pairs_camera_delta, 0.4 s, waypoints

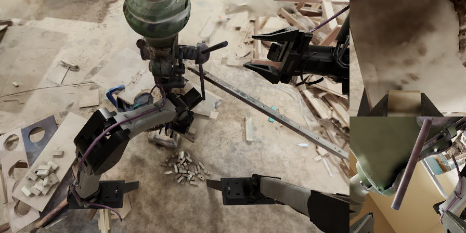R 185 -150 367, -94 -24 26, -4 80 60, 57. L 54 51 720, 27 40 88, 42 -87 26, 22. Camera 718, 1 -35 -94

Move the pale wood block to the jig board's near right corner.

R: position x=+0 y=+0 z=+0 grip=+1 | L: position x=+2 y=+0 z=+4 rotation rx=-0.3 ry=-0.2 rz=-0.4 grip=-22
